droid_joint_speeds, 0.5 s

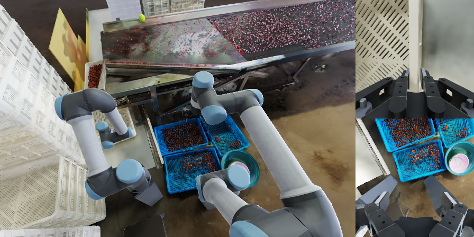R joints -205 -118 115 -89 -90 19, 250 -55 628, 3 0 -100, -3 -100 0, 85. L joints -195 -33 124 -190 -90 90, 371 610 96, 14 7 -99, -88 -45 -15, 17. Camera -191 16 1292, 56 3 -83, 5 -100 0

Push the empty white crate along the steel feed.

[0.00, 0.00, 0.00, 0.00, 0.00, 0.00, 0.00, 0.06, 0.00, -0.13, 0.16, -0.02, 0.15, 1.00]
